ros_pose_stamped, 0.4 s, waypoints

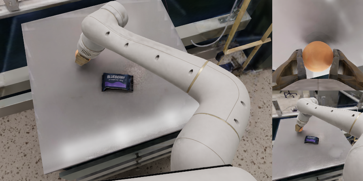R 624 147 39, 23 41 -88, -88 48 0, 57. Camera 154 4 740, 40 -4 -91, -12 -99 -1
pose: {position: {x: 0.6242, y: 0.1469, z: 0.0392}, orientation: {x: -0.495, y: 0.835, z: 0.121, w: 0.208}}
gripper: {position: 0.0570}

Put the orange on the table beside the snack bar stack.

pose: {position: {x: 0.5718, y: 0.0342, z: 0.0814}, orientation: {x: -0.493, y: 0.835, z: 0.120, w: 0.212}}
gripper: {position: 0.0503}
